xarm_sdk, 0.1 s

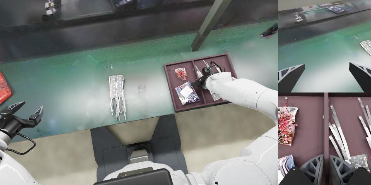R 390 -418 19, 38 -1 -93, 1 -100 1, 8. L 359 412 235, 74 -30 -60, -39 -92 -1, 90. Camera 145 -25 958, 25 -4 -97, -18 -98 0
right.set_servo_cartesian([389.7, -418.4, 19.0, 179.2, -22.2, 0.9])
right.set_gripper_position(75)
left.set_servo_cartesian([358.7, 412.3, 235.2, -178.6, -53.2, -23.9])
left.set_gripper_position(850)

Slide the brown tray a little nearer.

right.set_servo_cartesian([390.4, -404.8, 19.2, 179.9, -22.2, 0.8])
right.set_gripper_position(0)
